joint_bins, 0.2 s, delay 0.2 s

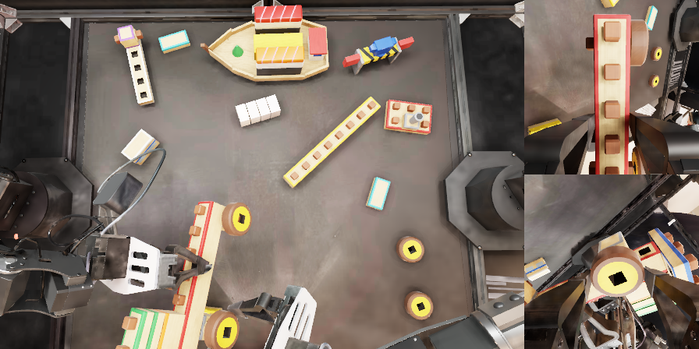R joints 28 13 -1 -36 37 -92, -185 66 232, 0 76 -65, -76 42 50, 51. L joints -24 -22 36 25 41 -126, -97 117 215, -3 -66 -75, 1 -75 66, 31. Camera -29 15 697, 13 0 -99, -1 -100 0

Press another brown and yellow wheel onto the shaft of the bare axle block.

128 128 128 128 128 127 44 128 128 128 128 128 128 0
